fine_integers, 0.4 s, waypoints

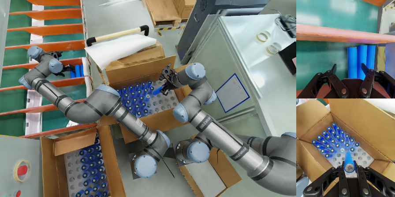R 412 -40 295, 20 23 -95, 76 -65 0, 35. L 759 579 58, 6 -25 -97, 4 -97 25, 88. Camera 96 220 1083, 32 -18 -93, -23 -97 11
41200,-3998,29506,-27115,-12388,-4331,3504,75943,57877,5828,28896,742,807,8760

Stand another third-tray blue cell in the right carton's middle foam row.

41239,-4019,22167,-27042,-12338,-4354,0,75936,57854,5851,28903,739,808,8745
